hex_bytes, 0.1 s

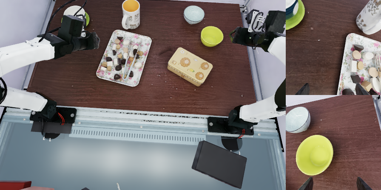R 448 653 534, -13 71 70, 98 22 -3, 62. L -230 671 513, 22 72 66, 97 -25 -5, 66. Camera 780, 1 94 34, 100 -1 0

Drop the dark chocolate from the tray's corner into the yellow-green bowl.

82981F8448387A27C36A28208878597D47D284C5A1
